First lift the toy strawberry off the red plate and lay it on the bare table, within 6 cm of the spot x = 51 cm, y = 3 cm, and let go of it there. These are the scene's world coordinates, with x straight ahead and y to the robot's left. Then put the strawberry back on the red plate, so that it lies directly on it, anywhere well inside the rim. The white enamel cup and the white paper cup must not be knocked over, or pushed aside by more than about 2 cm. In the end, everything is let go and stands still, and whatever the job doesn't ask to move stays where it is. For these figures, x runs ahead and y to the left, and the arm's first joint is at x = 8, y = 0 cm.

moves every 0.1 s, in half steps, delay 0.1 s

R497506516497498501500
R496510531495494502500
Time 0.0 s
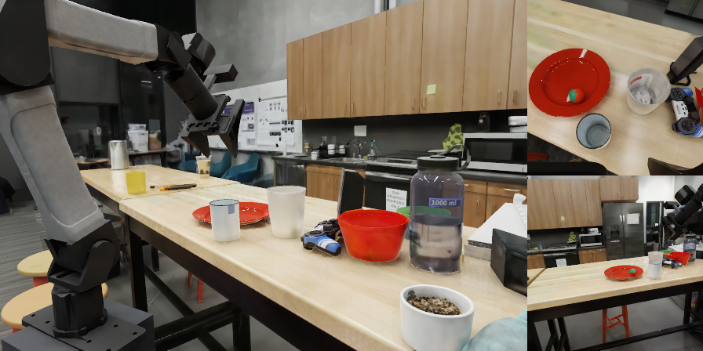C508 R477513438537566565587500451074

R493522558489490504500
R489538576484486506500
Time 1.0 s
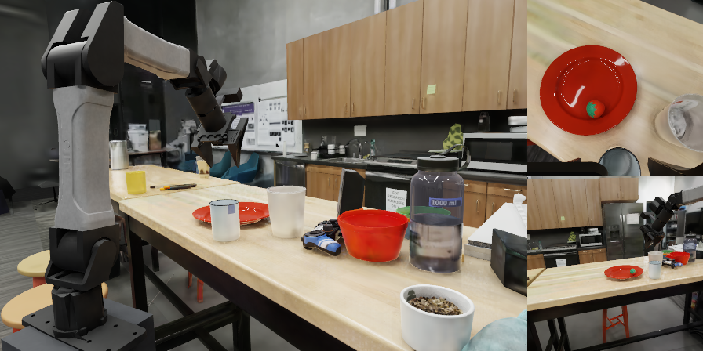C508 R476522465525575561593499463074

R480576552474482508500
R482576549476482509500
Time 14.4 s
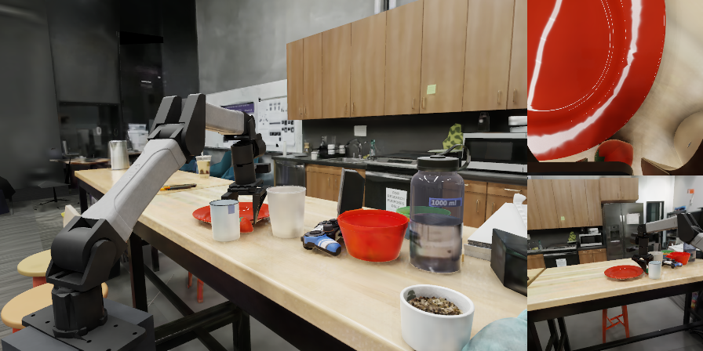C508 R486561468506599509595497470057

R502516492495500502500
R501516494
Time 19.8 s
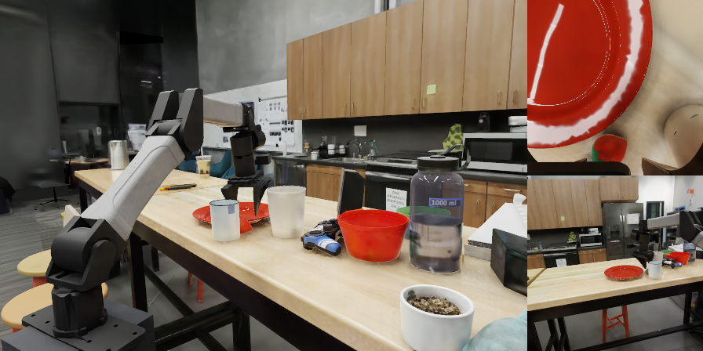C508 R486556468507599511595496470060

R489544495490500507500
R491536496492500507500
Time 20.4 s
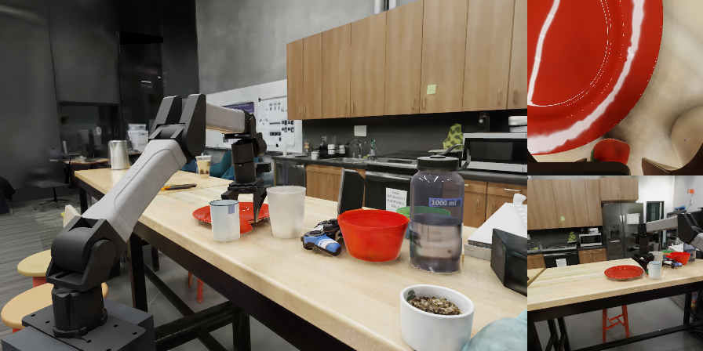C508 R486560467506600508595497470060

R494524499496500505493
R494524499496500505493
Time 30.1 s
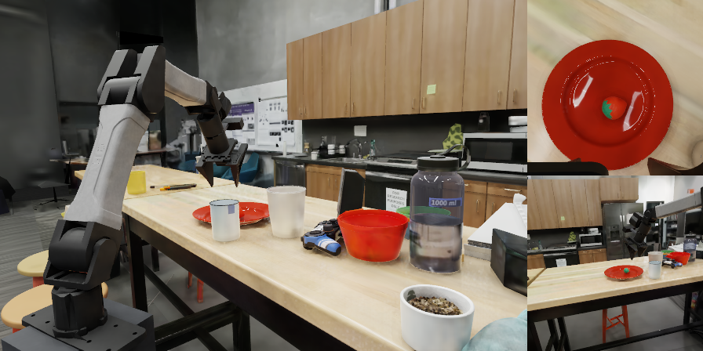C508 R472537484517582554595500469074

hold
R498504499
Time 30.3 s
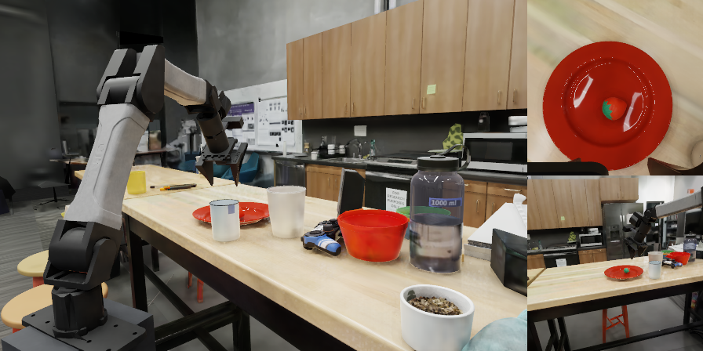C508 R472537484517582554595500469074

hold
hold
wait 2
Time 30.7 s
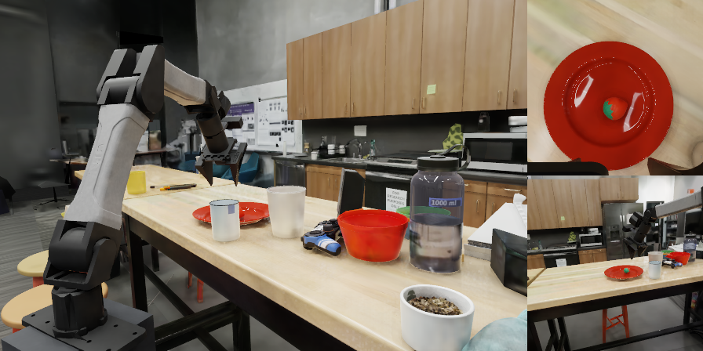C508 R472537484517582554595500470074

hold
hold
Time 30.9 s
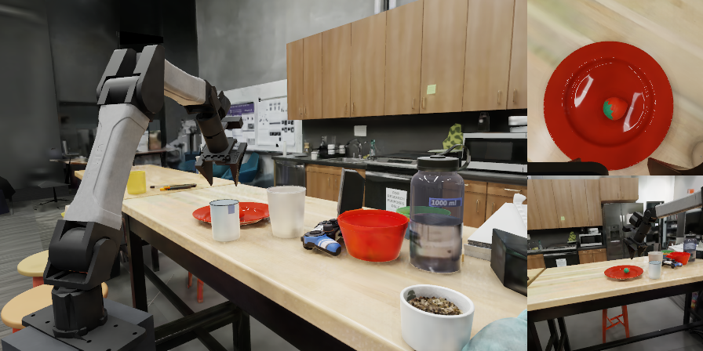C508 R472537484517582554595500470074

hold
hold
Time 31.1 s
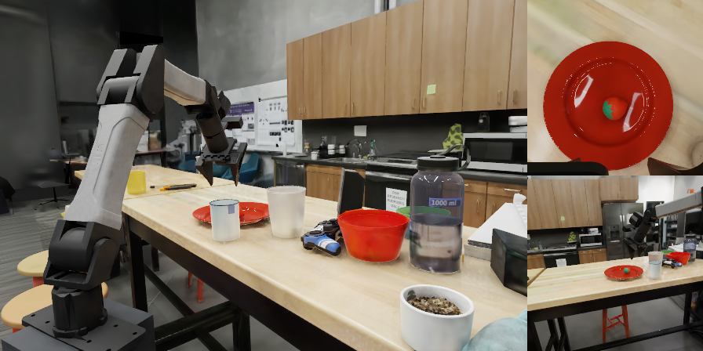C508 R472537484517582554595500470074

hold
hold
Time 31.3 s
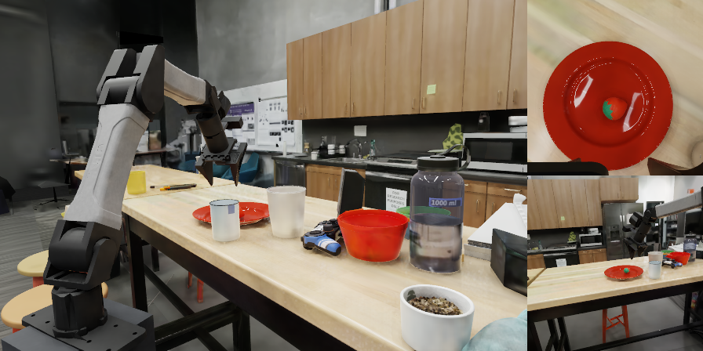C508 R472537484517582554595500470074

hold
hold
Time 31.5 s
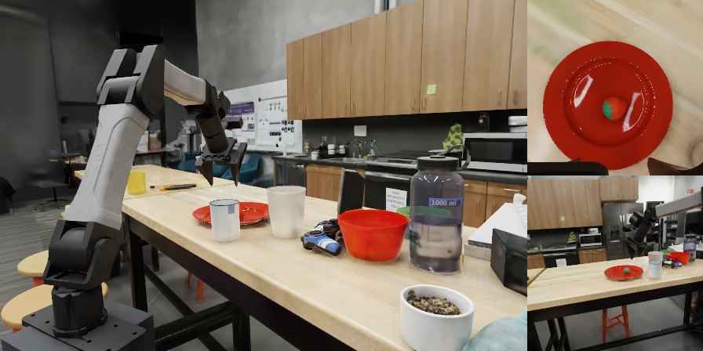C508 R472537484517582554595500470074

hold
hold
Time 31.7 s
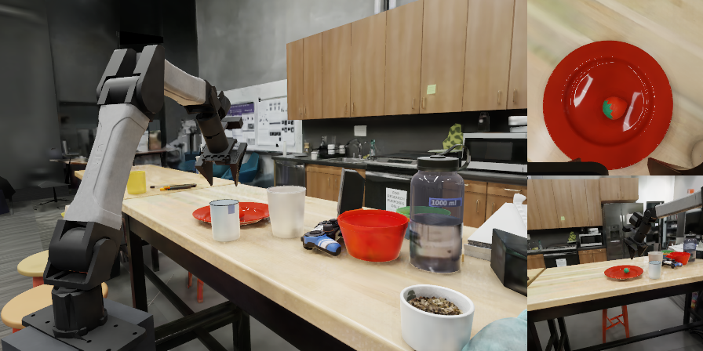C508 R472537484517582554595500470074

done
